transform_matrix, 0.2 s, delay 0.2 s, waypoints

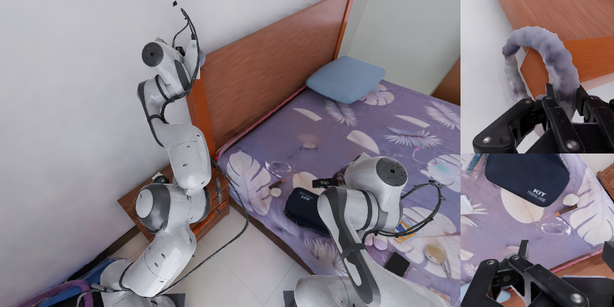R 346 -361 401, 47 1 -88, 3 100 2, 89. L 830 183 629, 83 -10 -55, -55 5 -83, 29. Camera -106 -4 1115, 66 0 -75, -2 -100 -2
right matrix: -0.884 0.026 0.467 0.346 0.032 0.999 0.006 -0.361 -0.467 0.021 -0.884 0.401; gripper: 0.089
left matrix: -0.110 -0.552 0.827 0.830 -0.994 0.052 -0.097 0.183 0.010 -0.832 -0.554 0.629; gripper: 0.029

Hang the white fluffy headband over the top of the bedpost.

left matrix: -0.108 -0.543 0.833 0.829 -0.994 0.060 -0.090 0.184 -0.001 -0.838 -0.546 0.617; gripper: 0.000
